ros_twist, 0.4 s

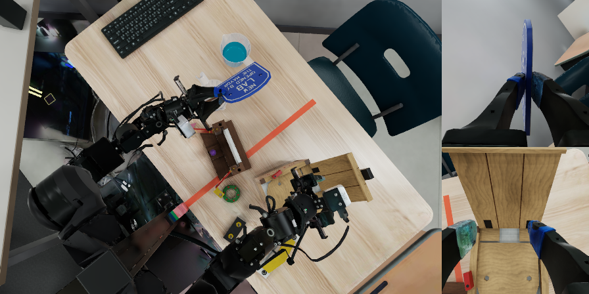R 415 -175 283, 72 -19 -66, -25 -97 0, 49. L 366 150 316, 85 -37 37, -6 -77 -63, 5. Camera 251 21 1074, 4 5 -100, 78 -62 0

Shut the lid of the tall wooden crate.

right_twist: {linear: {x: 0.145, y: -0.033, z: 0.128}, angular: {x: 0.09, y: 0.31, z: 0.01}}
right_gripper: {position: 0.050}
left_twist: {linear: {x: 0.000, y: 0.000, z: 0.000}, angular: {x: 0.00, y: 0.00, z: 0.00}}
left_gripper: {position: 0.000}
